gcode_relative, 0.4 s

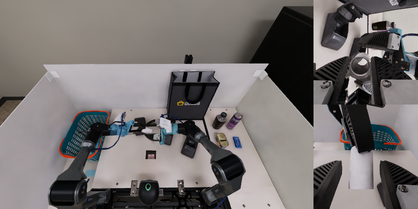R 304 48 375, 10 94 -31, 99 -8 8, 54. L 308 81 387, 30 -84 -45, -2 -48 88, 26. Camera -78 -1 1063, 64 -1 -76, -1 -100 0

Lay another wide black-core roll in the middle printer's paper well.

T1 G91 G1 X0.2 Y-0.5 Z-0.1 A0.0 B-0.2 C0.4 S13.2
T2 G91 G1 X0.0 Y0.0 Z0.0 A0.0 B0.0 C0.0 S0.0
